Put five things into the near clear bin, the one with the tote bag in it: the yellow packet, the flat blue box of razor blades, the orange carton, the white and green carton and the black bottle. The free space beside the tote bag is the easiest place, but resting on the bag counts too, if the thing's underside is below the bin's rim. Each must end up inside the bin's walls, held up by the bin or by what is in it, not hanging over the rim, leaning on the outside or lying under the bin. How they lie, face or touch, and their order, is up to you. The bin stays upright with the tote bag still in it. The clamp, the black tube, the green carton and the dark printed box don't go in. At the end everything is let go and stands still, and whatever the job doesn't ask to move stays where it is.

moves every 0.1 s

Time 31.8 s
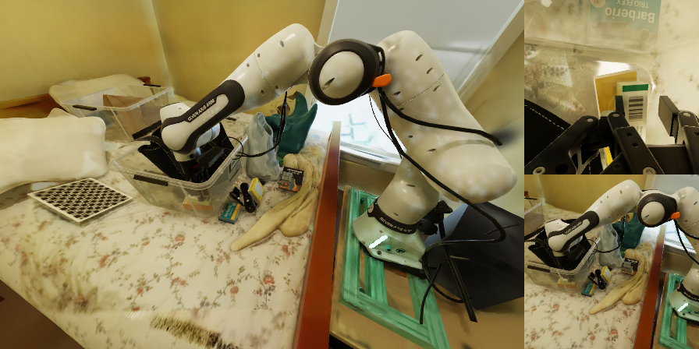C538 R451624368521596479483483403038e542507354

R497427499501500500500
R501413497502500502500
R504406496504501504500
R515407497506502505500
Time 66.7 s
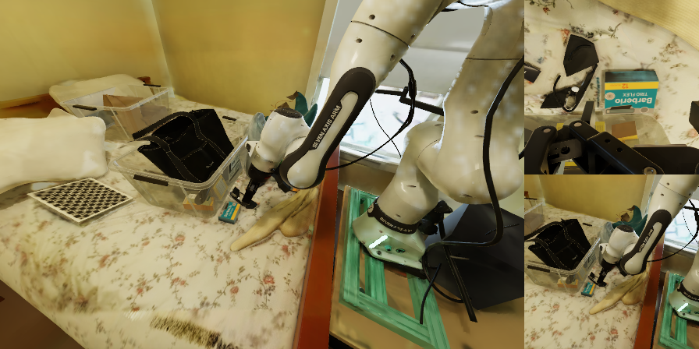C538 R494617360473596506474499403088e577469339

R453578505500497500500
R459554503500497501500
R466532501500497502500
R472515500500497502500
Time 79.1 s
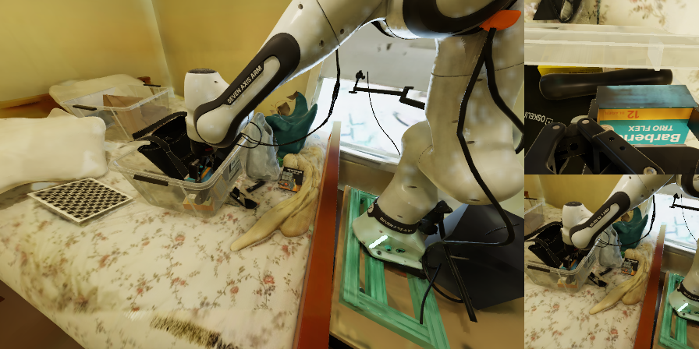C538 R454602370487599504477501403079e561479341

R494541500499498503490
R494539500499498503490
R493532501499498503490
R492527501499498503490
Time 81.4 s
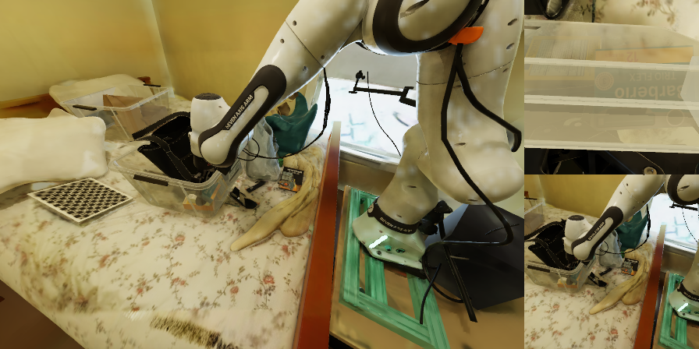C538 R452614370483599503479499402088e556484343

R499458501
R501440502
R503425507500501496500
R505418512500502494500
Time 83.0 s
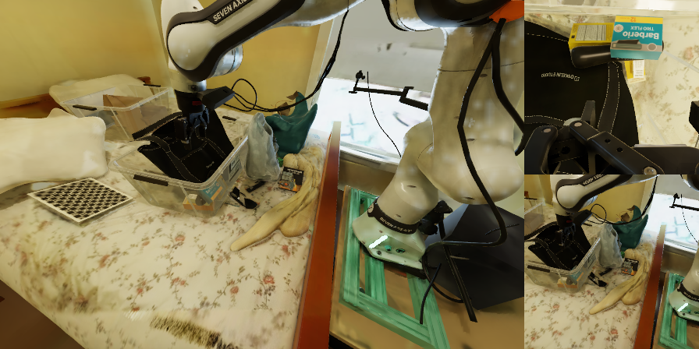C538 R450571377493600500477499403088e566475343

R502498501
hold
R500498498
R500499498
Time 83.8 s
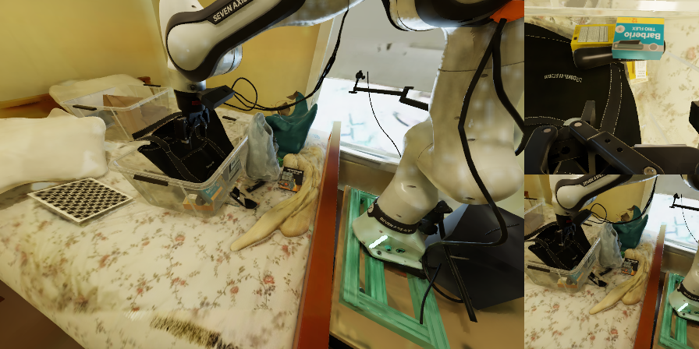C538 R450571377494600501476500403088e566475342

hold
hold
hold
hold
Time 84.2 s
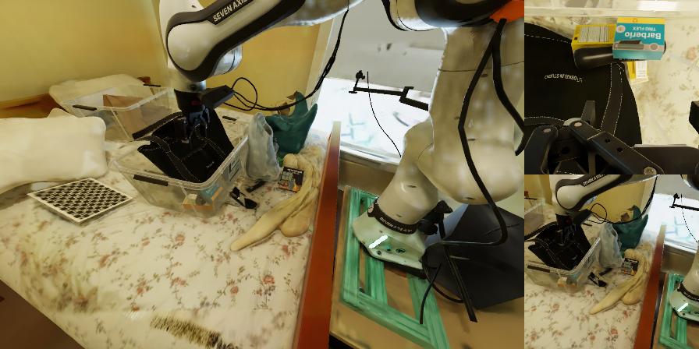C538 R450571377494600501476500403088e566475342

hold
hold
hold
hold
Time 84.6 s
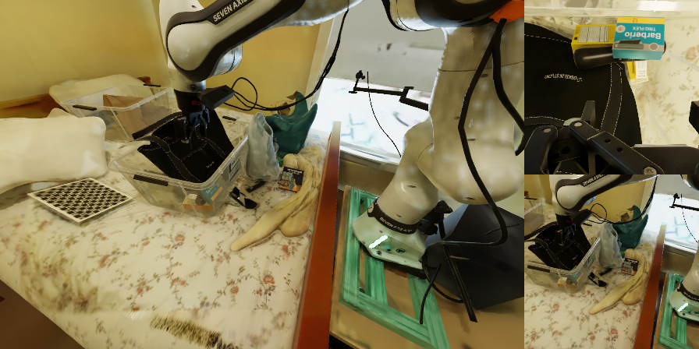C538 R450571377494600501476500403088e566475342

hold
hold
hold
hold
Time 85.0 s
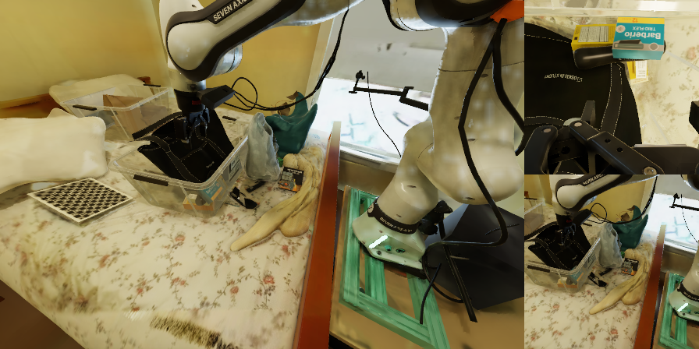C538 R450570377494600501476500403088e566475342

done
